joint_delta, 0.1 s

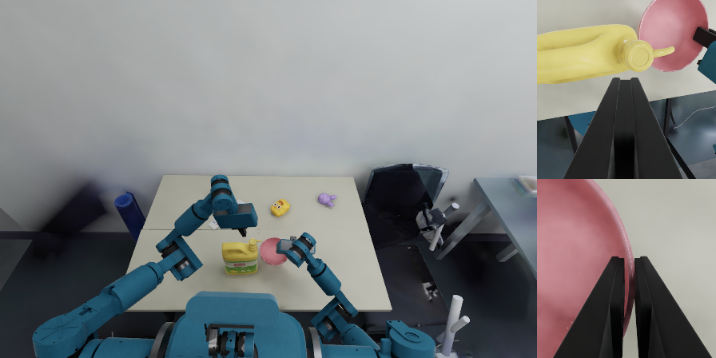R joints 134 -101 48 94 15 -113 -128, 493 -158 129, 34 14 -93, 0 -99 -15, 5. L joints -147 -112 135 -87 -43 123 -74, 470 33 310, 1 -22 -98, -3 -98 22, 0. Camera -121 -49 1255, 68 -1 -73, 2 -100 3

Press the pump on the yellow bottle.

R500500500500500500500495 L487535597549450386478500
